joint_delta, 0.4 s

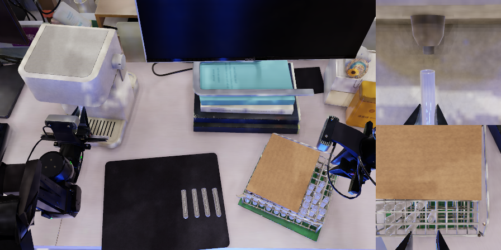R joints -9 99 90 -72 -26 -72, 355 -279 162, 16 41 -90, 91 -42 -2, 19. L joints 4 130 51 89 8 -1, 534 314 115, 99 -7 14, -7 -100 1, 10. Camera 3 -1 866, 54 4 -84, 2 -100 -4

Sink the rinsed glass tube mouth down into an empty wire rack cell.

R498494493504484514512 L498486485492493497495
